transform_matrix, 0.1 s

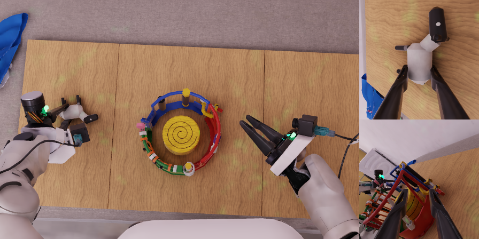R 303 -111 112, 71 71 -3, 48 -51 -72, 26. L 338 249 39, 57 -32 -76, -82 -12 -56, 27. Camera 141 26 1058, 18 0 -98, -3 -100 0
right matrix: 0.523 0.478 0.706 0.303 -0.492 -0.508 0.707 -0.111 0.696 -0.717 -0.030 0.112; gripper: 0.026
left matrix: -0.084 -0.818 0.569 0.338 -0.940 -0.124 -0.317 0.249 0.330 -0.562 -0.759 0.039; gripper: 0.027

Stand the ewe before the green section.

right matrix: 0.522 0.478 0.707 0.303 -0.493 -0.507 0.707 -0.111 0.696 -0.717 -0.029 0.112
left matrix: -0.084 -0.817 0.570 0.338 -0.941 -0.123 -0.316 0.249 0.328 -0.563 -0.758 0.039; gripper: 0.000
